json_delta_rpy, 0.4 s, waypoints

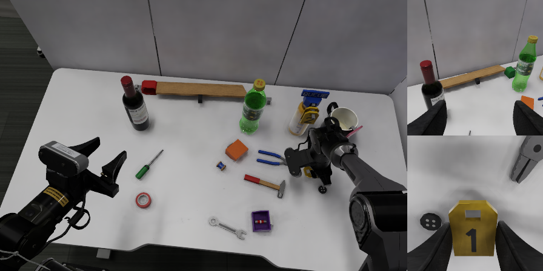R 379 -287 51, 4 -17 -98, 97 26 0, 37. L 243 216 343, 88 -34 -33, -36 -93 1, 60. Camera -4 -7 938, 46 5 -89, 12 -99 0

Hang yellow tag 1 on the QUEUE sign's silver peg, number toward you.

{"right": {"position": {"x": 0.4, "y": 1.2, "z": 5.4}, "rotation": {"roll": 0.2, "pitch": -0.1, "yaw": 0.0}, "grip": 0.26}, "left": {"position": {"x": 0.3, "y": 0.1, "z": -1.1}, "rotation": {"roll": 0.0, "pitch": 0.7, "yaw": 0.2}}}
